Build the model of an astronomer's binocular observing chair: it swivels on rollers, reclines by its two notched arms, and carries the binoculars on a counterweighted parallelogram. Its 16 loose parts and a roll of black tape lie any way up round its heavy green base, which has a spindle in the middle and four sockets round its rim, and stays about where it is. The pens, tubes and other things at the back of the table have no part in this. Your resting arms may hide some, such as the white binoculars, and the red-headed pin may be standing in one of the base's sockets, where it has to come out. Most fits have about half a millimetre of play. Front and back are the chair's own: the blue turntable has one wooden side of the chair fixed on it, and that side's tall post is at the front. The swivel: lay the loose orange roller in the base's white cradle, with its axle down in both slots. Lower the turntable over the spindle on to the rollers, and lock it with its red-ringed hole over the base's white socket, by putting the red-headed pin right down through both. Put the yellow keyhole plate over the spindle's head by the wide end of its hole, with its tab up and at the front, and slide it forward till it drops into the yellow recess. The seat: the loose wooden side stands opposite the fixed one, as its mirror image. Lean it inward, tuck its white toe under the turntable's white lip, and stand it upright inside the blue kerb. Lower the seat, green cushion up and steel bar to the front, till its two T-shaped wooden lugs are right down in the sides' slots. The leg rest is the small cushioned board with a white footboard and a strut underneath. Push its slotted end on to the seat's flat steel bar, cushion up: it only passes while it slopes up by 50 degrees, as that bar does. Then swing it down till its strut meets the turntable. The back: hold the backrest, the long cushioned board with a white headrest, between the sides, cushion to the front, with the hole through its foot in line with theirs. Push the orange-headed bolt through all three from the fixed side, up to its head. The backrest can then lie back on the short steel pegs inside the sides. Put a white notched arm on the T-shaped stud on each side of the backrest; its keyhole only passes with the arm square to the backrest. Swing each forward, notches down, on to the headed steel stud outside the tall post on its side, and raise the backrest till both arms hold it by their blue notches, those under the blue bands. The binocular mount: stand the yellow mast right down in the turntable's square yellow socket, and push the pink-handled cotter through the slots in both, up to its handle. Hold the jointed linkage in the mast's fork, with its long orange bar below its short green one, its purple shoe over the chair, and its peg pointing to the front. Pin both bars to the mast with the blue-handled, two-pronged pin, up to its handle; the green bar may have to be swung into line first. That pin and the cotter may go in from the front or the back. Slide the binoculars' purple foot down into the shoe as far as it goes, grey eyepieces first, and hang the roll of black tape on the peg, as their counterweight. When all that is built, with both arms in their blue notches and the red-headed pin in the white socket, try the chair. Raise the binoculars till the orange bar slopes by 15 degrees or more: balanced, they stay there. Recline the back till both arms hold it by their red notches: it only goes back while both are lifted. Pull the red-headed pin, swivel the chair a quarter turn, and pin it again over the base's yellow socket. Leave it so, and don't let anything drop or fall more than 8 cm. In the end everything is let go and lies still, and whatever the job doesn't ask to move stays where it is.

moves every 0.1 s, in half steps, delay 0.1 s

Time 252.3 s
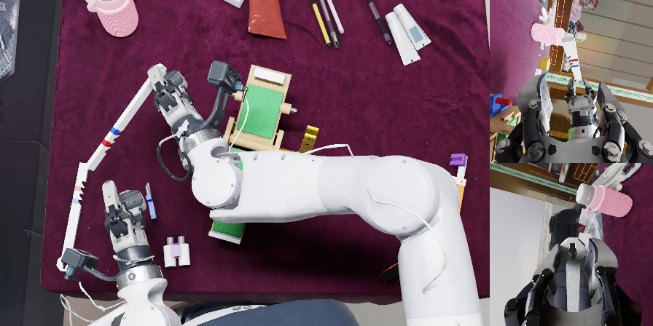C577 R462768358453516587537593502032e555712289 L445775307473508596481402503065e396754207

L525532484499548542500
L525532484499548542500
R516496477496498500490 L521530486499542538500
R532492455494498500490 L519526488501538532500
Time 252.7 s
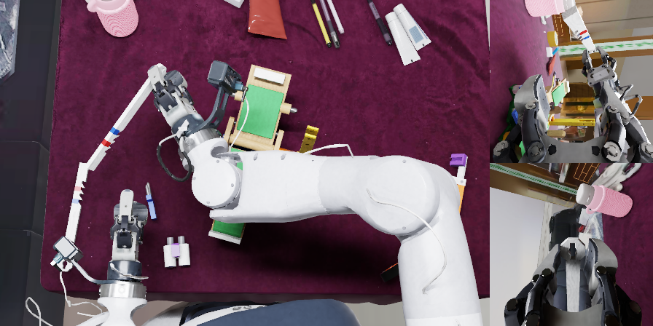C577 R463768356453517587537593502032e559710289 L451781304508505600514401503069e385742210

R550494468470492500490 L510514495501520518500
R555498488450484500490e612460495 L498506498500506506500
R565486515442484503490e619462486
R562490519436482503490
